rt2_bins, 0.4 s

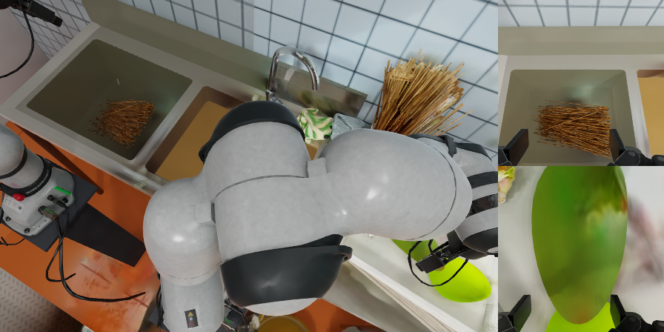R 293 -769 455, -13 3 -99, 84 -53 -13, 89. L 348 360 651, 48 -2 -88, -1 -100 2, 90. Camera -29 -447 1208, 39 21 -90, 47 -88 0

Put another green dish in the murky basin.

0 127 128 122 128 128 128 1 128 128 128 128 128 128 0
